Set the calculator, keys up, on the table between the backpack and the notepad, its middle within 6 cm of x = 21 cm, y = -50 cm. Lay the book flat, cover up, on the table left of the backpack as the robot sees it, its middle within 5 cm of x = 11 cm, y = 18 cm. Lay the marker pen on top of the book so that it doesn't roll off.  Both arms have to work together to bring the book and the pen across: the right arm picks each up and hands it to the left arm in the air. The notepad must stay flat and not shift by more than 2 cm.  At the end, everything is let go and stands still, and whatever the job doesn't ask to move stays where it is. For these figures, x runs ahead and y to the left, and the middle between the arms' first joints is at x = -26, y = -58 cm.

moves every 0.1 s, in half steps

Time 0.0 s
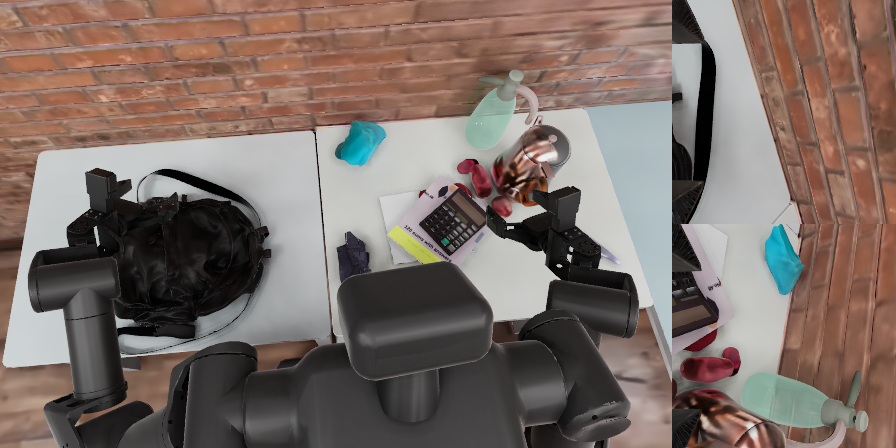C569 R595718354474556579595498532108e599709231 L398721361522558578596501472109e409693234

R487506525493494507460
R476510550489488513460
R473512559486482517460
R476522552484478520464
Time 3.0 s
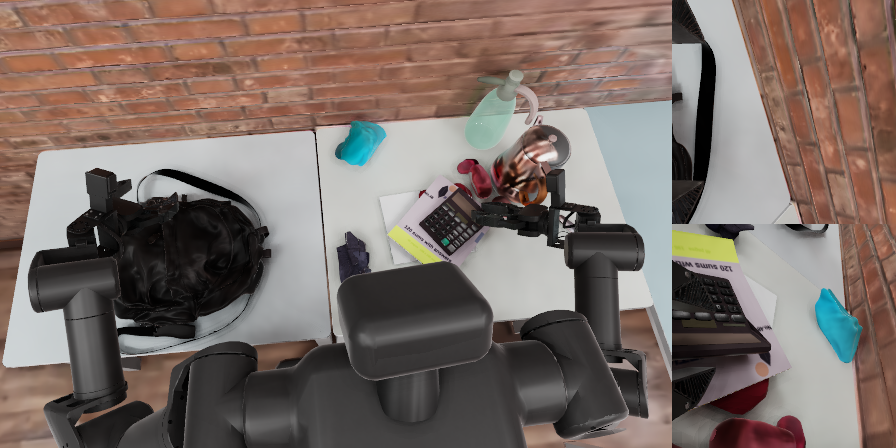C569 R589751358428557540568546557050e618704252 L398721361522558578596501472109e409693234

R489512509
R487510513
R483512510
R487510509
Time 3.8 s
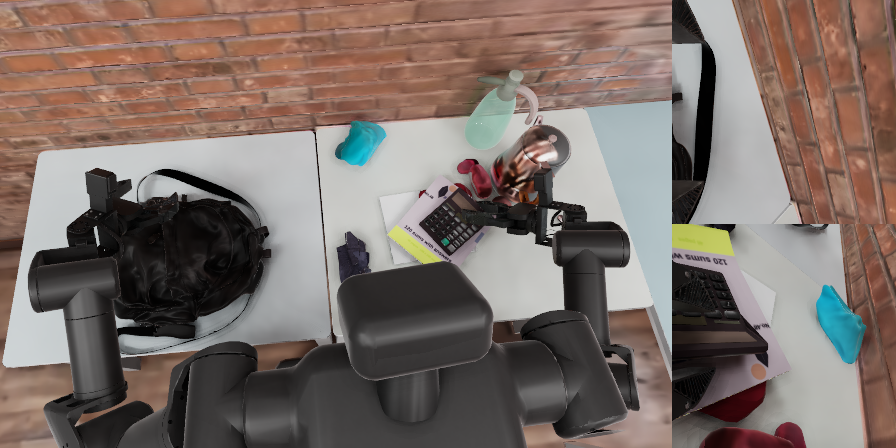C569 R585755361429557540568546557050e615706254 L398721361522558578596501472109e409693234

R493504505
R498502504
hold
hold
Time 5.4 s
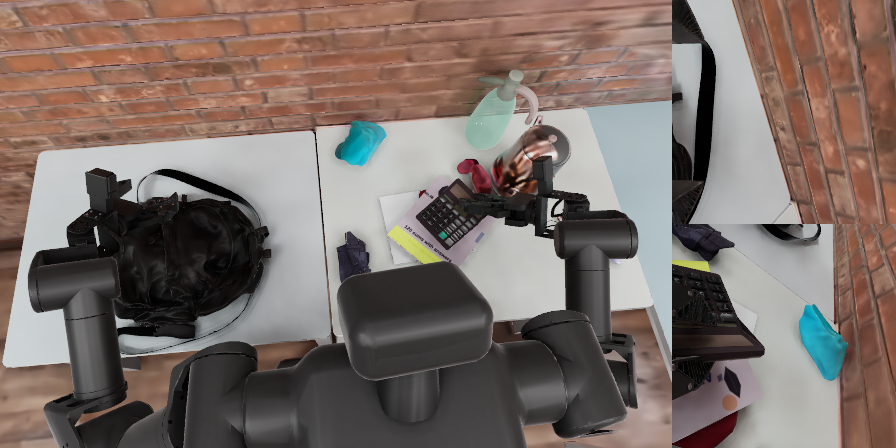C569 R579741361429559540569545556026e615706256 L398721361522558578596501472109e409693234

R494488501
R492490501
R492490501
R492490501
R494492501
R496494502
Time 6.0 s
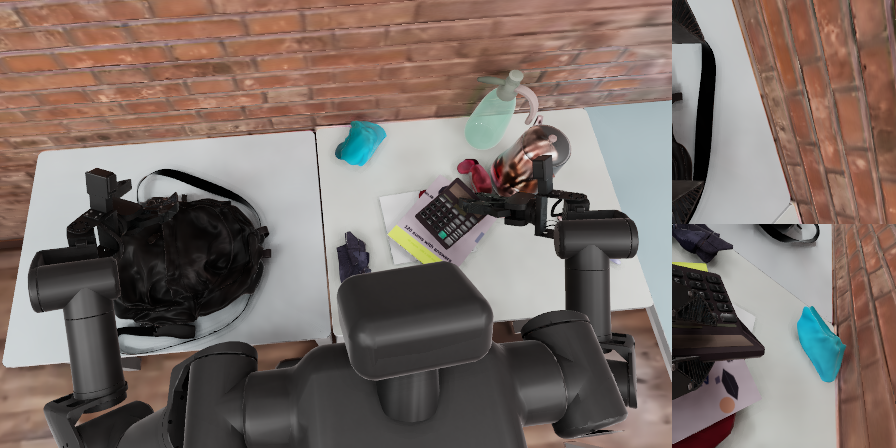C569 R578740361429558540569545557026e615706256 L398721361522558578596501472109e409693234

R498496502
hold
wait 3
R473500505500506500490
R447500510500510500490
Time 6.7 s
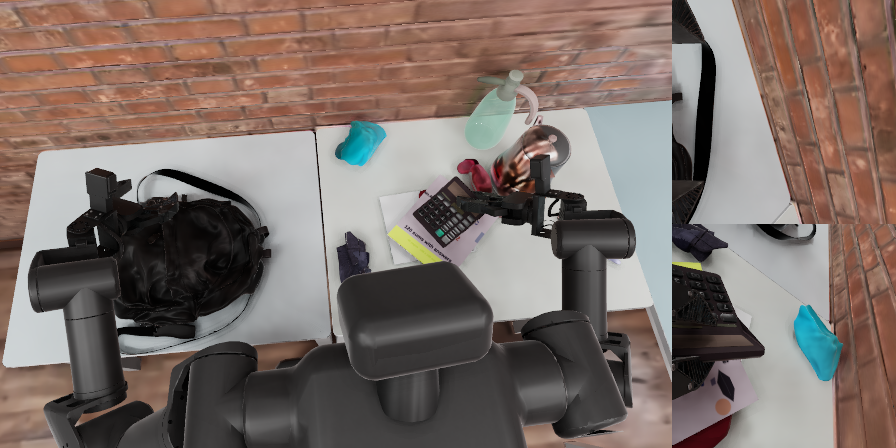C569 R575740362430558542570545555026e612707256 L398721361522558578596501472109e409693234

R428500510500510502490
R428500512500510502490
R428500512500510500490
R428498512500508500490
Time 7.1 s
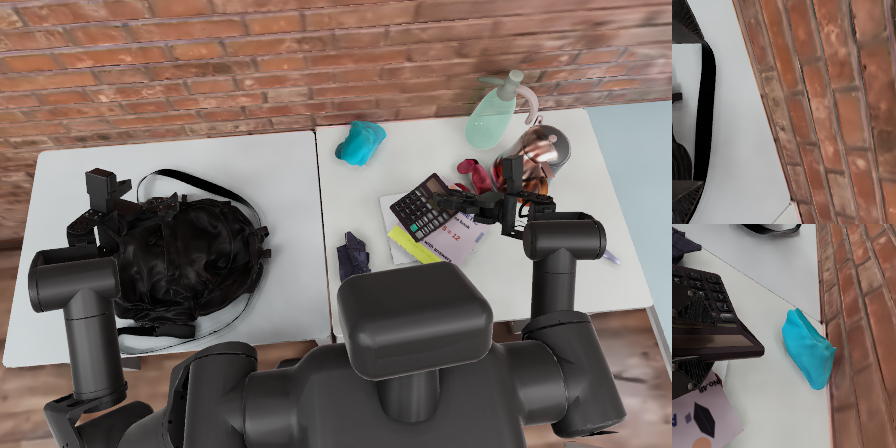C569 R561740364434558547574545549026e600713257 L398721361522558578596501472109e409693234

R428498512502508502490
R430498512502510502490
R430500510500510500490e449512502
R428498510500510500490e451508505
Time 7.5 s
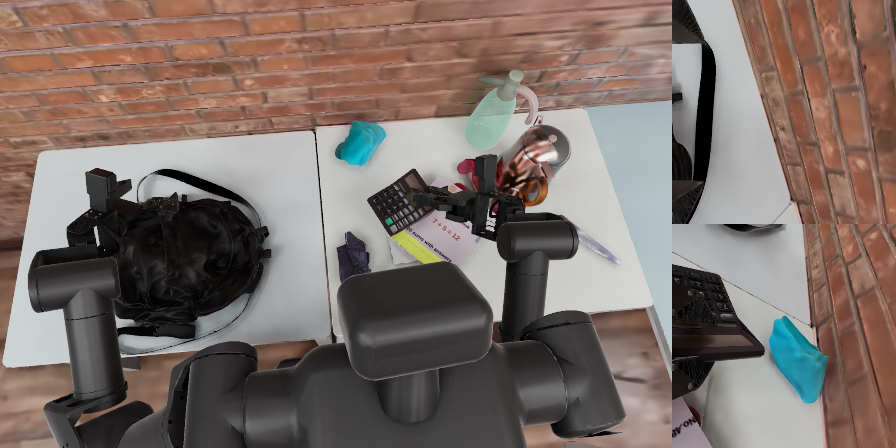C569 R549740367437557552578545544026e590715258 L398721361522558578596501472109e409693234

R430500510500510500490
R426500510500510502490
R426500510500510502490
R428500510500508502490e486500502
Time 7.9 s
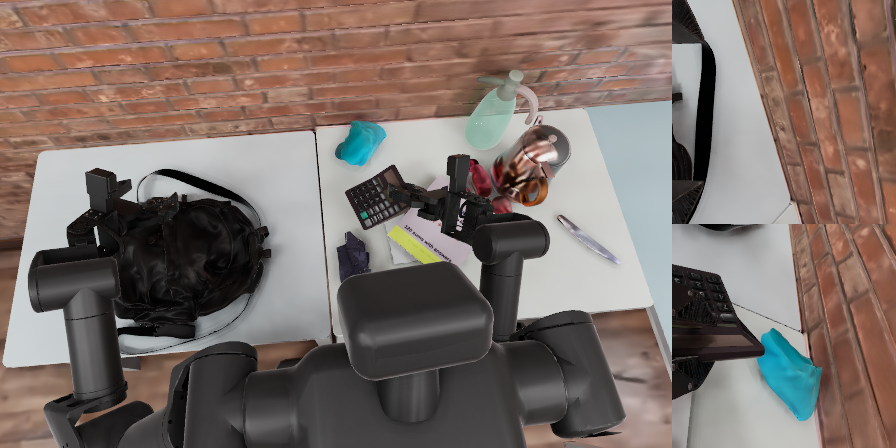C569 R534740370442557558581545537026e578717258 L398721361522558578596501472109e409693234

R435504509498508500490
R435506509498510500490
R430504510500510500490
R429508508500508500490
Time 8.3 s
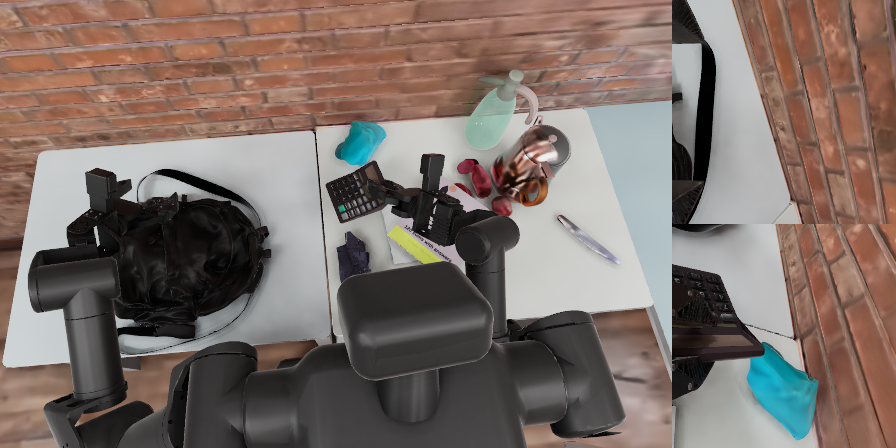C569 R521740373447557562584545530026e577717259 L398721361522558578596501472109e409693234

R429514506500508500490
R431520506498508500490
R433530505498506500490e497500512
R437536505500506500490
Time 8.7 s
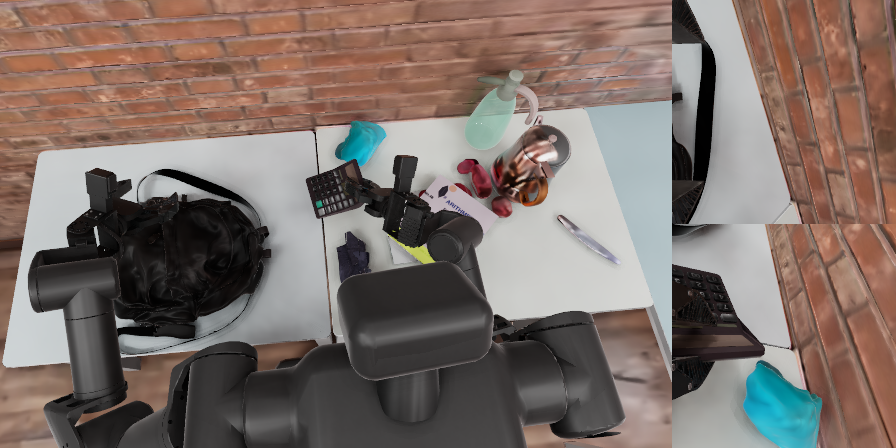C569 R509744375451557566586545525026e575717261 L398721361522558578596501472109e409693234

R445548502
R450554500498502500490e499498512
R462554500e510498515
R474552497
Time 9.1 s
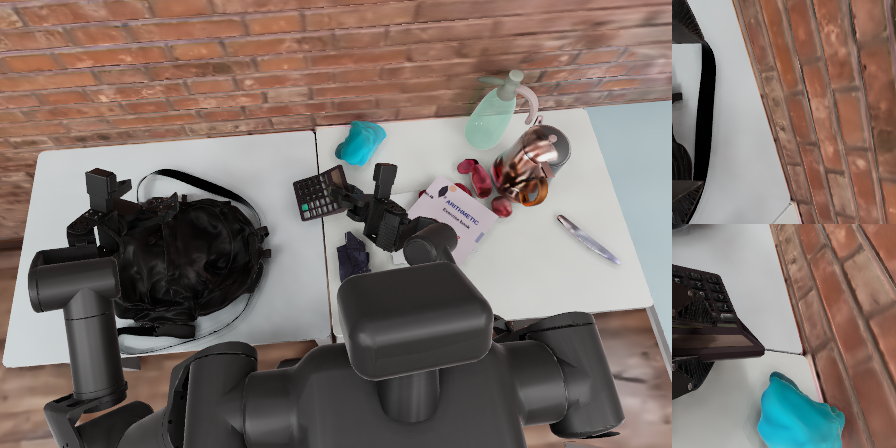C569 R500754376452557567586546523026e575717263 L398721361522558578596501472109e409693234

R482544498498500498490
R490526499
R490520499e526498519
R494520499e536496524
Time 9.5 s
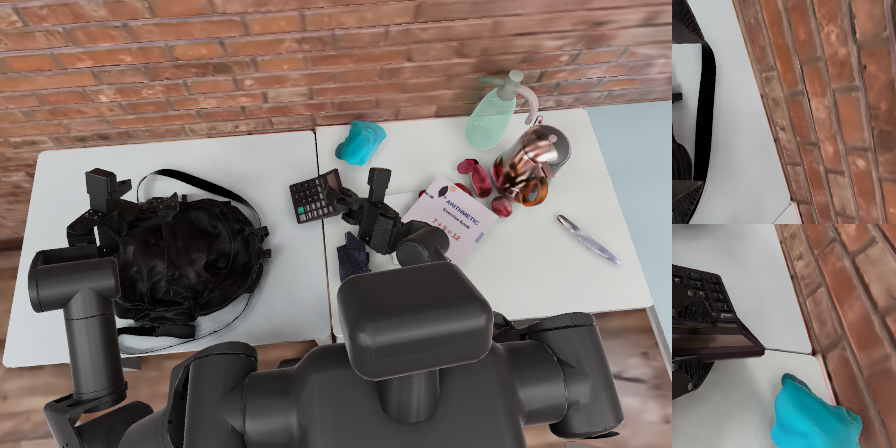C569 R497758376452557567586547522026e576716264 L398721361522558578596501472109e409693234

R498526498
R496522498
R494518499
R494516499e524494523
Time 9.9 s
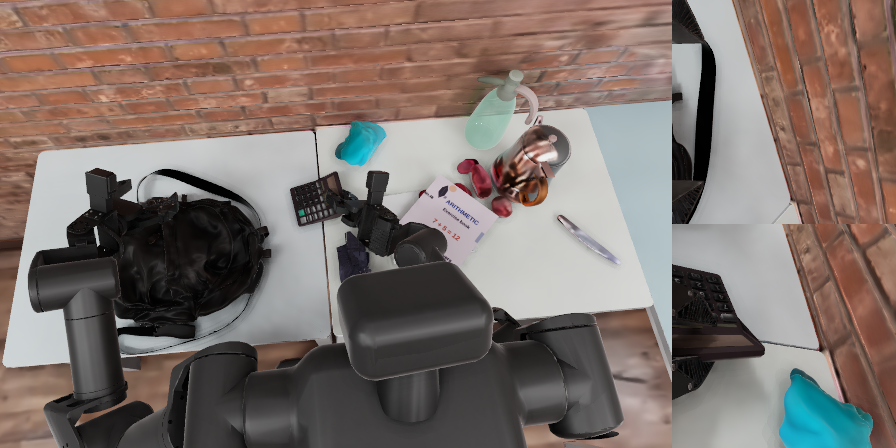C569 R497763376452557567586546522026e579716266 L398721361522558578596501472109e409693234

R494514499e531492528
R500518500
R498512498
R498506498
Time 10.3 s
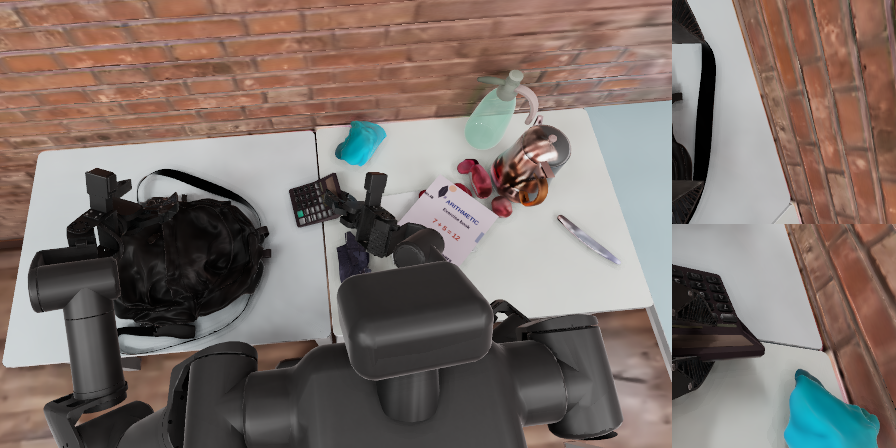C569 R496764376452557567586546522026e582715270 L398721361522558578596501472109e409693234

hold
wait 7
R500502498500500500519
R500502498500500500519
R500502498500500500517
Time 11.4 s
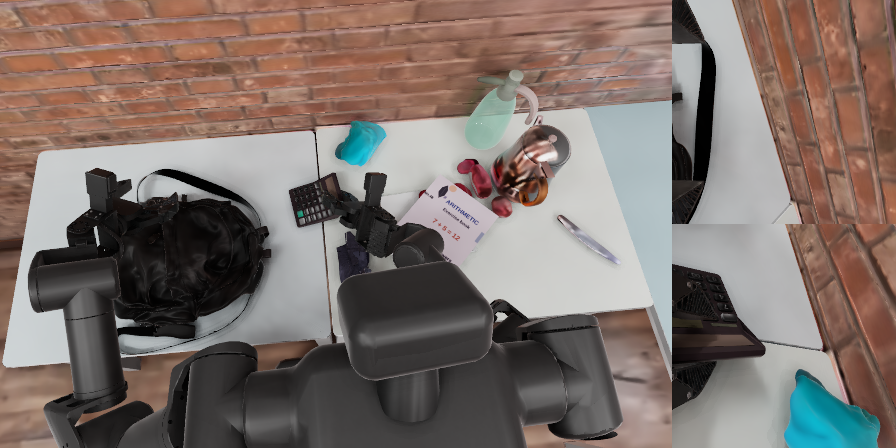C569 R496765376452557567586545523039e582715270 L398721361522558578596501472109e409693234

R500500500500500500507
hold
hold
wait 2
R522474468
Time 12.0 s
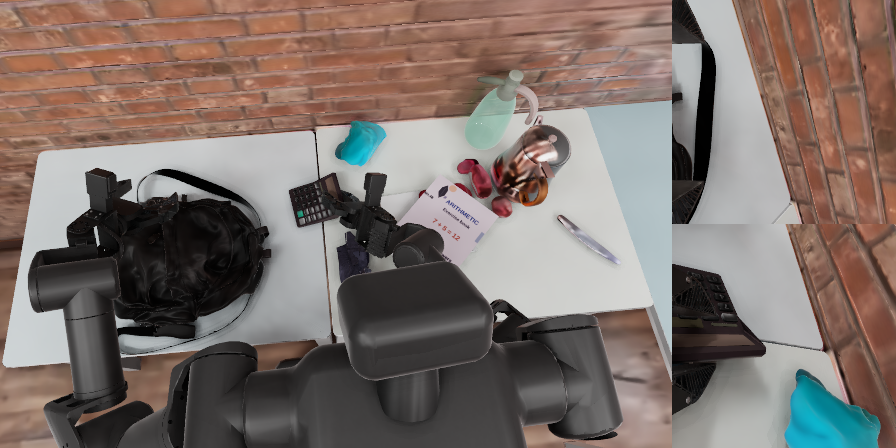C569 R497764375452557567586545523043e583715268 L398721361522558578596501472109e409693234

R545446439
R555450438498504504500
R550462447497506506500
R551474455495510510500e557488454
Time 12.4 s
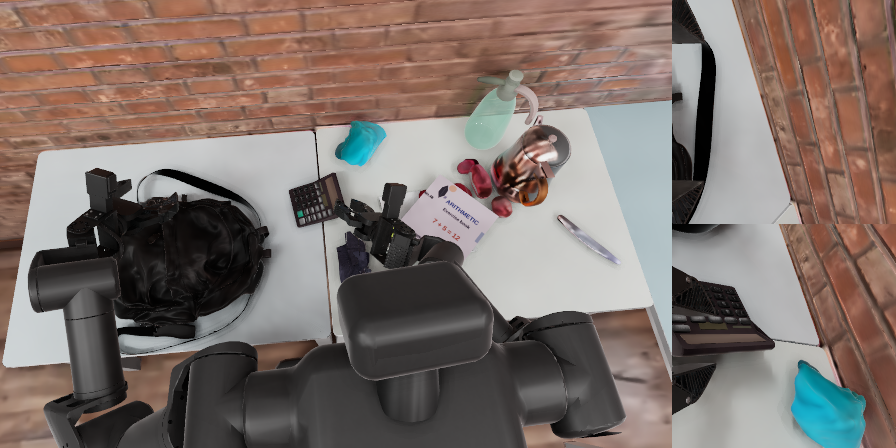C569 R506754364452556567585549519043e593715258 L398721361522558578596501472109e409693234

R557480458492512513500e558486452
R561486460492512515500
R560488462492514517500
R562490463492516517500
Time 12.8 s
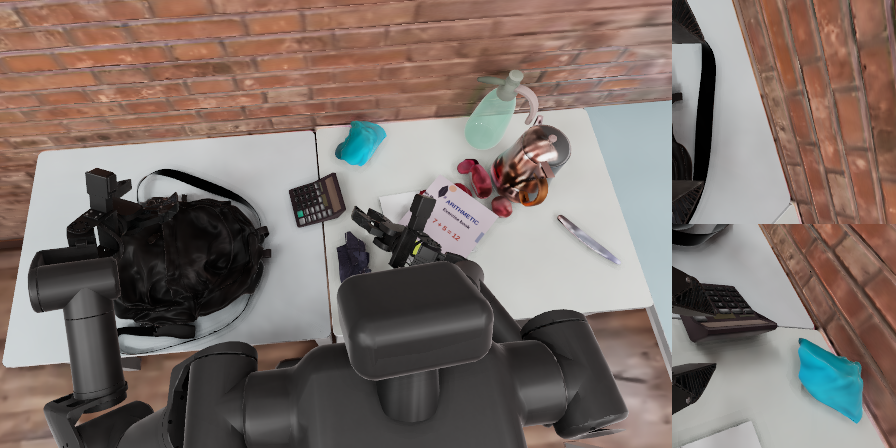C569 R516751357452555568580558510043e601712249 L398721361522558578596501472109e409693234

R563488461490516517500
R563488461490516517500
R562486465492516517500
R562488463492514517500
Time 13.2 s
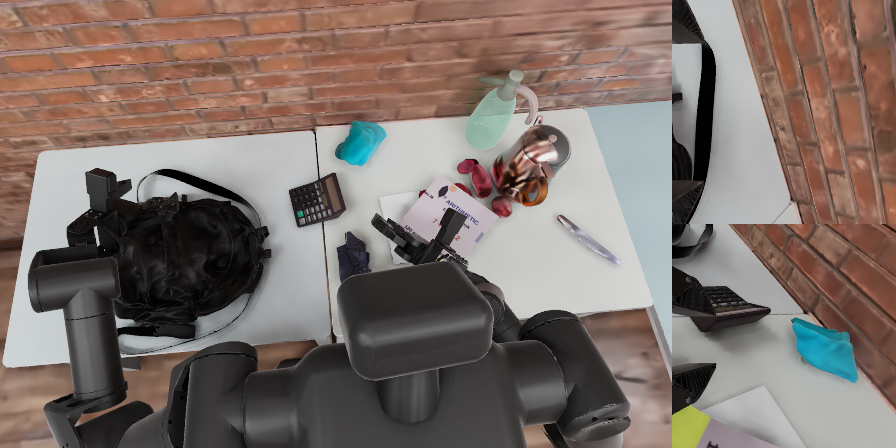C569 R529748349452552571571570496043e608706234 L398721361522558578596501472109e409693234

R563488461490514517500
R565490461490516517500
R562488463492516517500e511460433
R563490461490516515500e509458435
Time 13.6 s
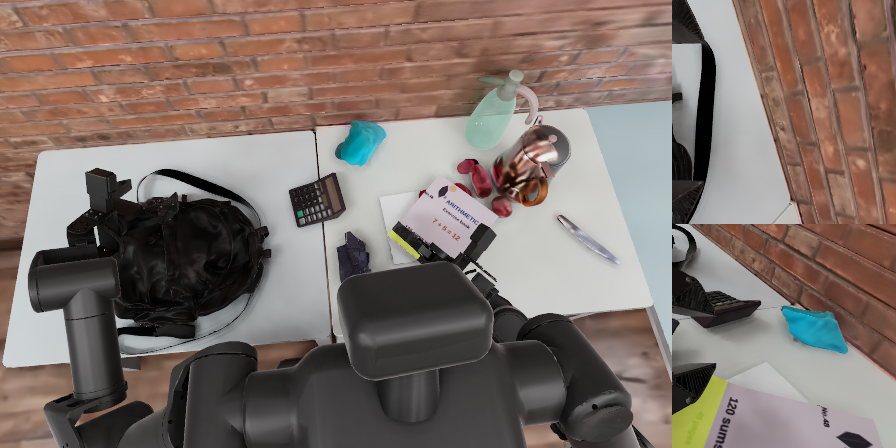C569 R541745342453550572560579485043e612698222 L398721361522558578596501472109e409693234

R562488463490516517500
R562490463492514517500
R565496461490514515500
R565502459491514513500
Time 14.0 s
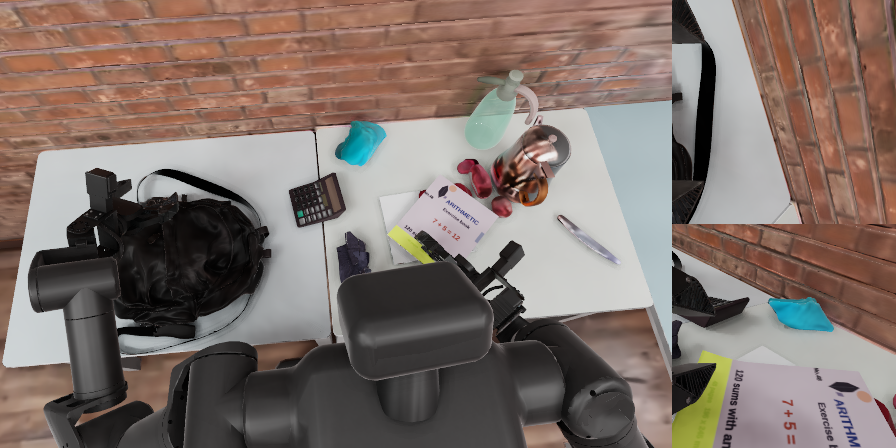C569 R553743334453548574547584474043e615689211 L398721361522558578596501472109e409693234

R563506459492514513500
R563514459492512513500
R563518459491512513500
R563524459491512511500e494460465
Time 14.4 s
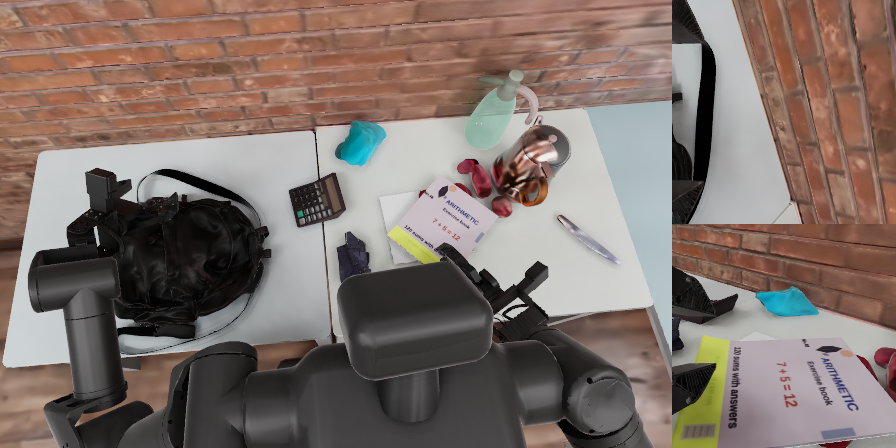C569 R564744327455547576535588467043e617679203 L398721361522558578596501472109e409693234

R559526460493510509500e491466469
R554530464493510507500
R545528471495508506500
R533524475495506506500
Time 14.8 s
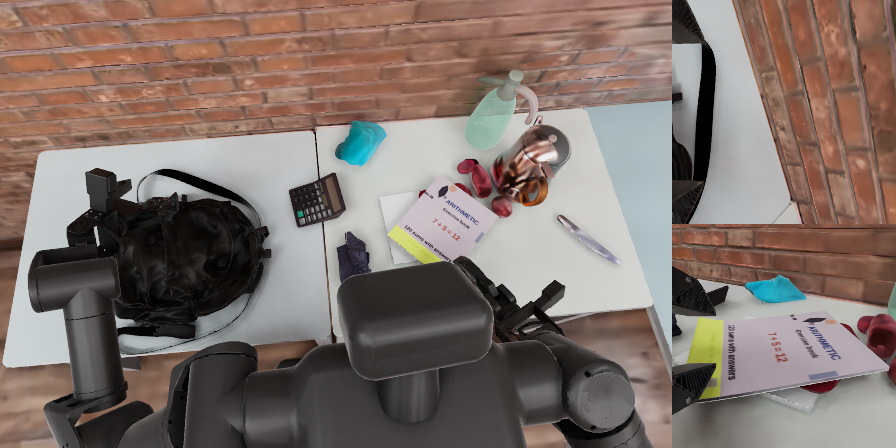C569 R574749320456547577528588462043e616674199 L398721361522558578596501472109e409693234

R520516486
R515512488
R515510490500502502500
R517514488
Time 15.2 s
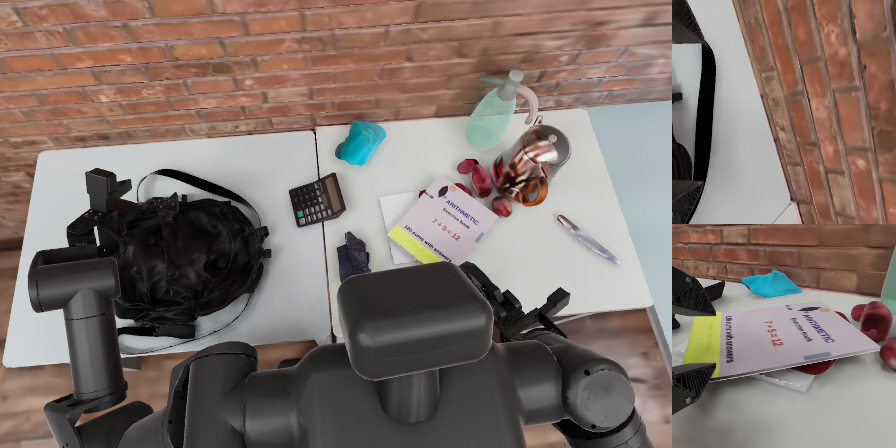C569 R577752318457547577526588461043e616672199 L398721361522558578596501472109e409693234

R515510490498502502500
R513510491
R511508493498500502500
R511508493
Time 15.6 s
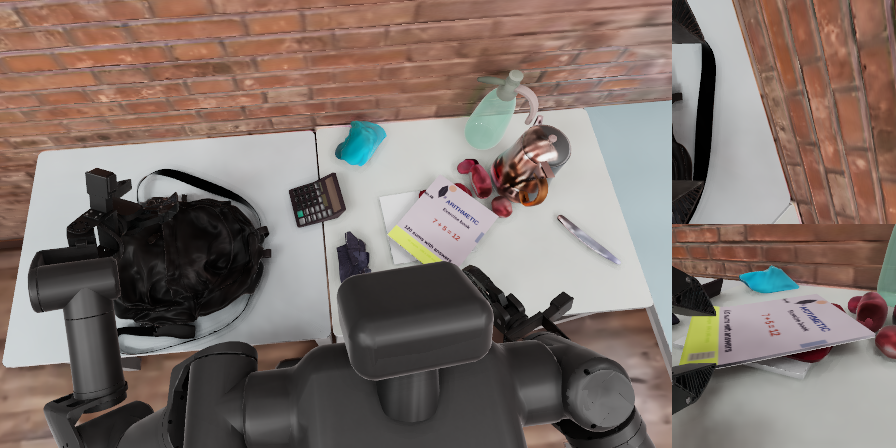C569 R579753316457547577524588459043e616672198 L398721361522558578596501472109e409693234

R511508493500502502500
R507506495
R502504496
hold
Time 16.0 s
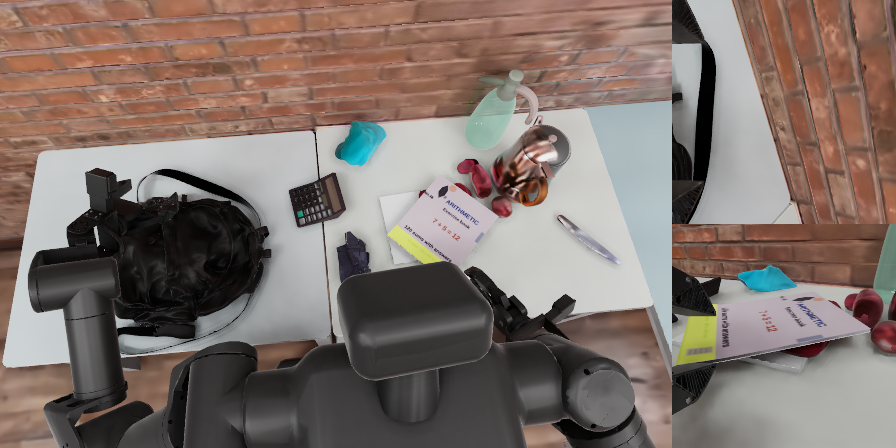C569 R580754316457547577523588459043e616672199 L398721361522558578596501472109e409693234

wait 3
R490512515
R481526530
R477526540
R479522542
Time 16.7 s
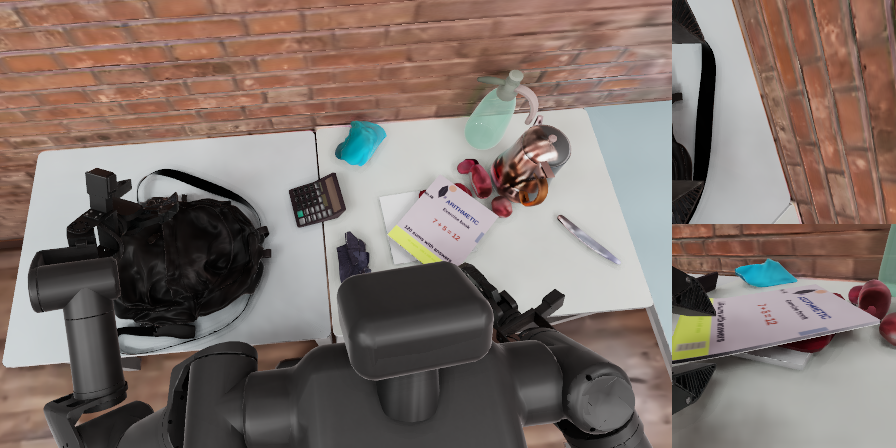C569 R577759320457547577523588458043e615678202 L398721361522558578596501472109e409693234

R481520540
R484516536
R487512529
R489506525510500503500
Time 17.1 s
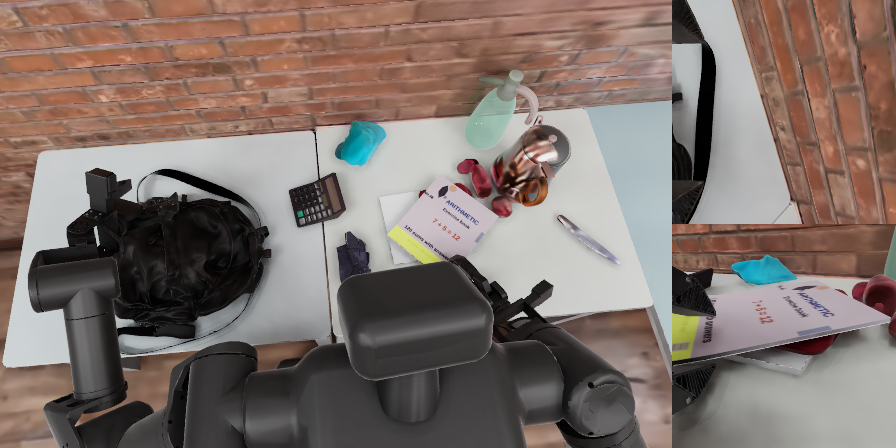C569 R574762326457546578522589460043e614684206 L398721361522558578596501472109e409693234

R492502521515500508500
R494502513511500505500
R497494508519500510500
R500484504530500515500
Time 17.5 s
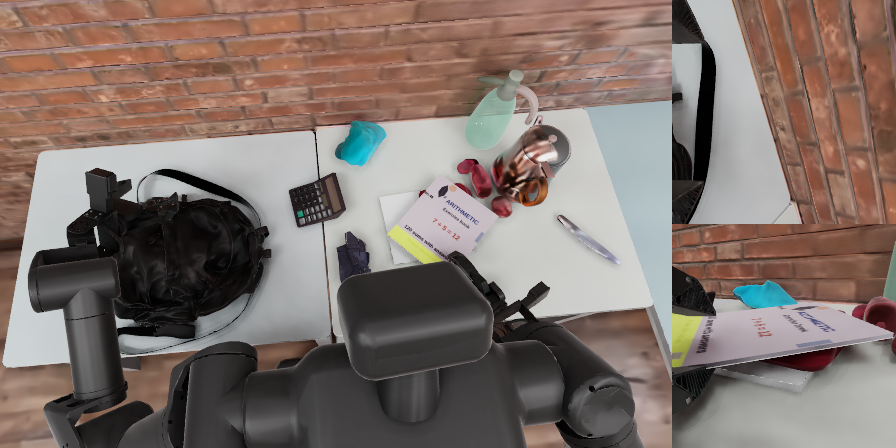C569 R572761328454531583515595473043e613687208 L398721361522558578596501472109e409693234

R504490498530500517500
R502486500530500517500
R502494502517500510500
hold
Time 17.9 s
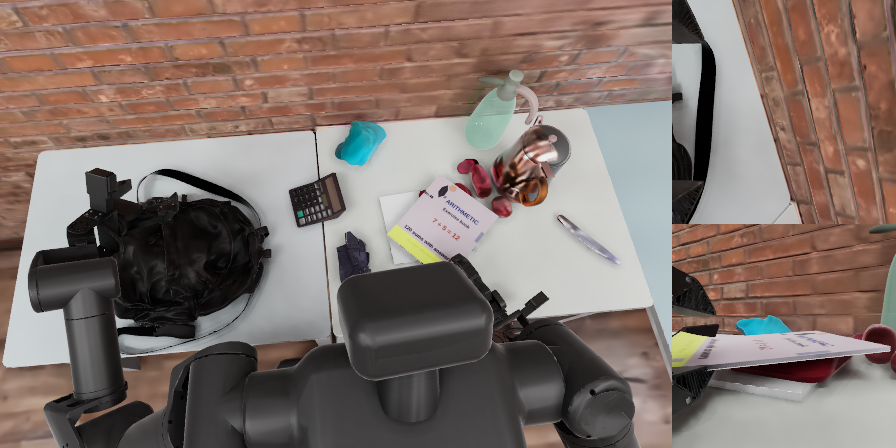C569 R573759328452513587506599488043e611690210 L398721361522558578596501472109e409693234

R500498504
R500496504
R500496504
R500498504
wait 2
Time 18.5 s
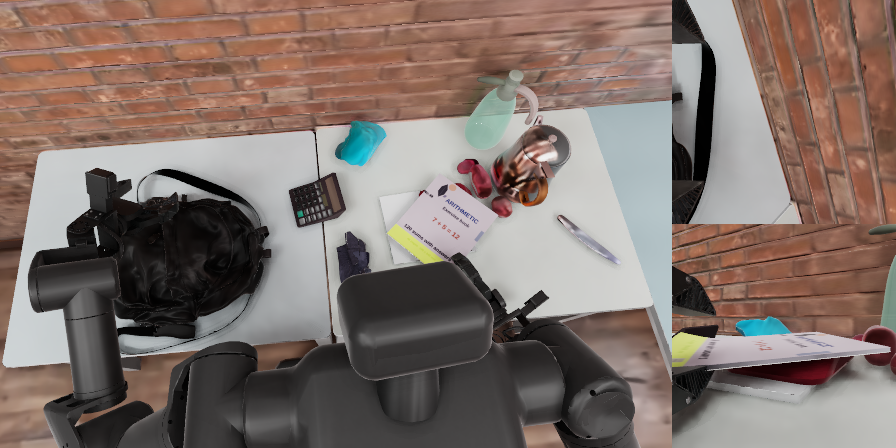C569 R573759328452513587506599489043e611691210 L398721361522558578596501472109e409693234

hold
hold
R500500500500500500460
R500500500500500500460
R500500500500500500466
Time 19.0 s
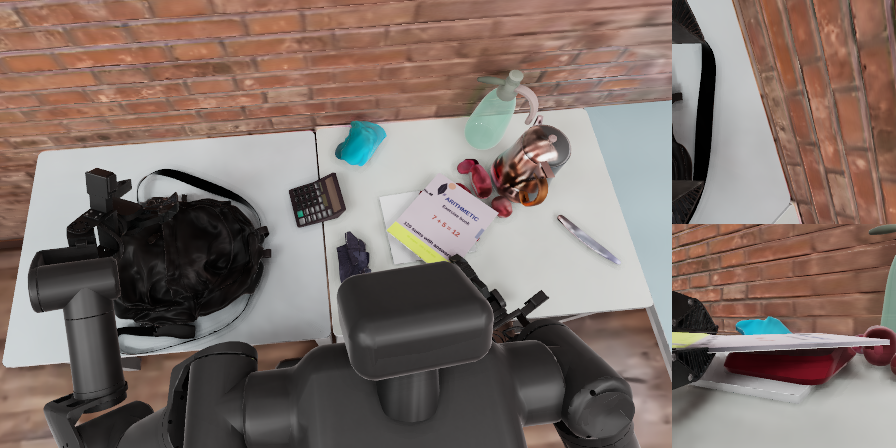C569 R573758328452512587506599489010e611691210 L398721361522558578596501472109e409693234

R500500500500500500486
R500504498500500498495
R500504498500500498495
R500502498500500500495
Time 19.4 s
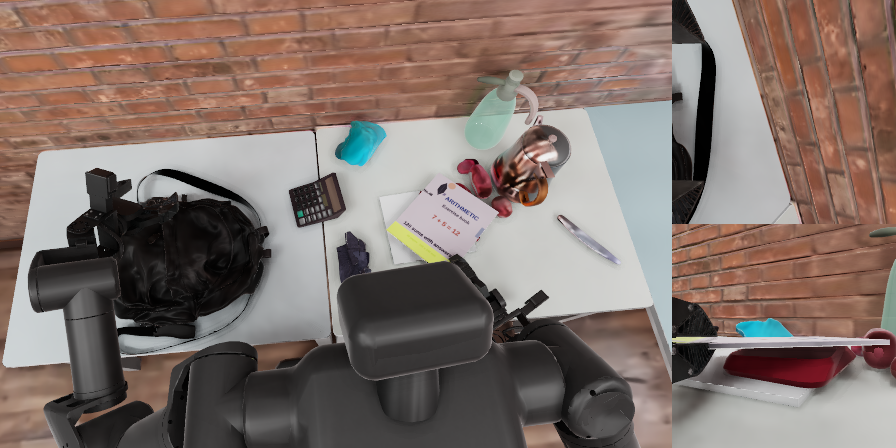C569 R573758328451512587506599490006e611690209 L398721361522558578596501472109e409693234

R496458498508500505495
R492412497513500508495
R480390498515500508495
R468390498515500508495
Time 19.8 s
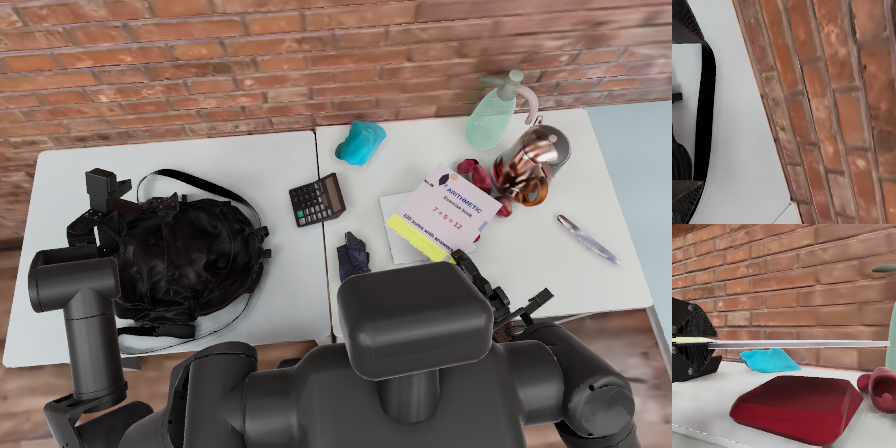C569 R569743328451503587502600497005e611686206 L398721361522558578596501472109e409693234

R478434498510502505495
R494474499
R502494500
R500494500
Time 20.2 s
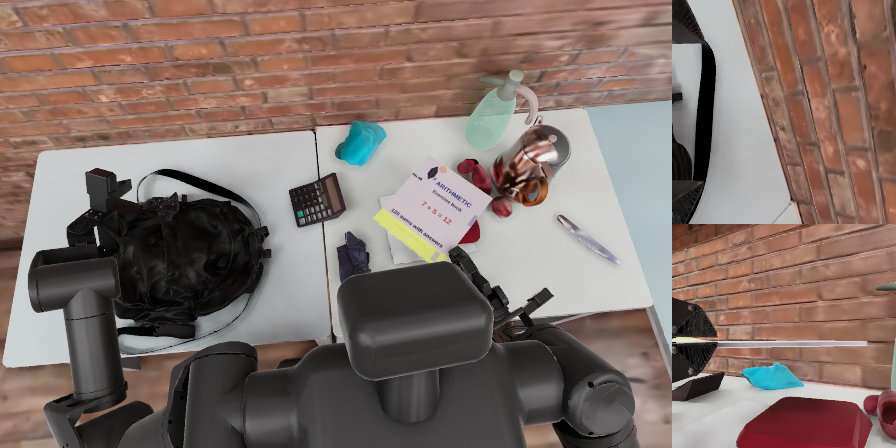C569 R568738328451501587500600499003e610685203 L398721361522558578596501472109e409693234

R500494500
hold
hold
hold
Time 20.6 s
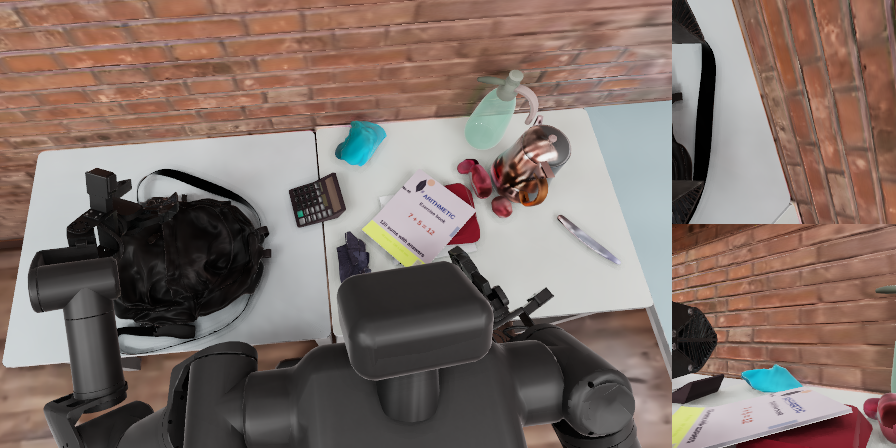C569 R568737328452500587500600500000e610685203 L398721361522558578596501472109e409693234

hold
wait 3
R497526490495500489540
R494550481490500479540
R492536485491500487532
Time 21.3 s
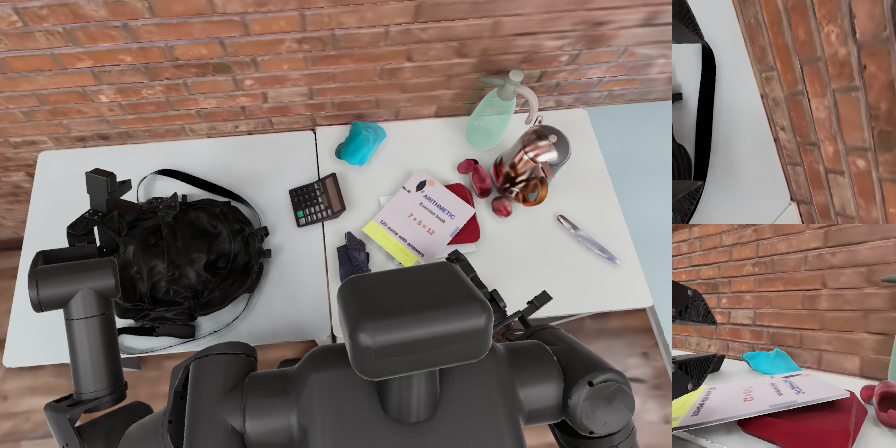C569 R567743326452507587509600497031e609684202 L398721361522558578596501472109e409693234

R491530487493500489513
R494538485492498483500e506494499
R492540483492498485500e510492499
R493522489495498491500
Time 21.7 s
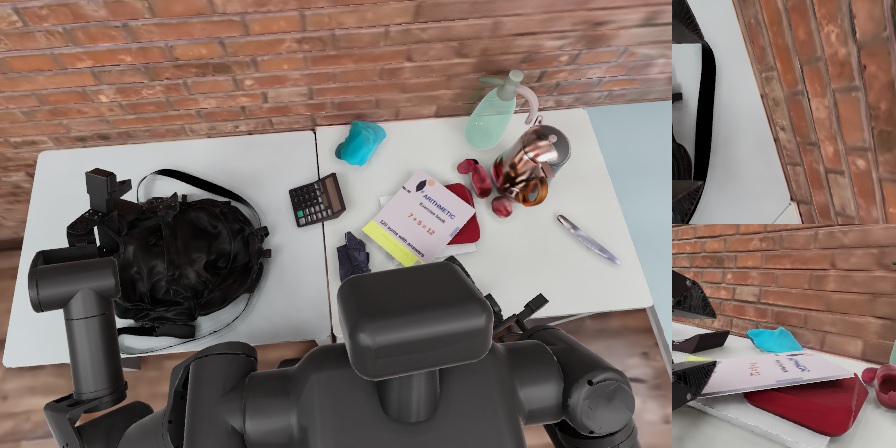C569 R566749323453516587519598492039e609683201 L398721361522558578596501472109e409693234

R493520491495500493500
R497522492495500491500
R495520491495500493500
R497516492497500494500
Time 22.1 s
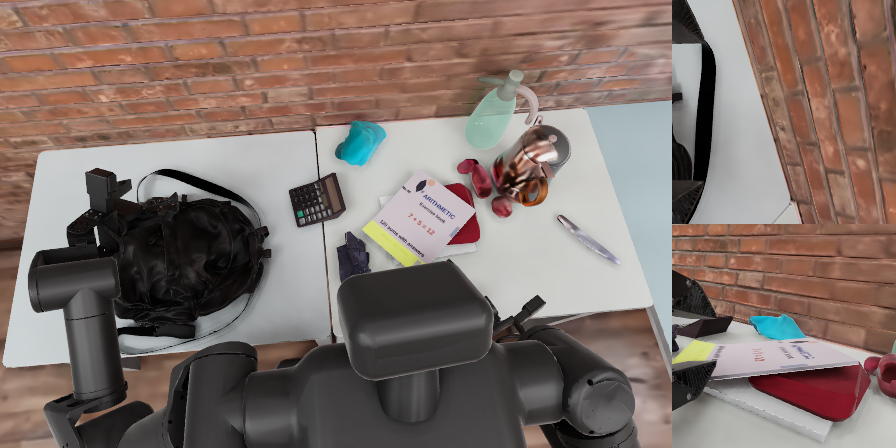C569 R566753322454521586524596490039e609683201 L398721361522558578596501472109e409693234

R495514491496500496500e512496503
R495516493496500496500e513496506
R493516491496498496500
R495516493496498496500
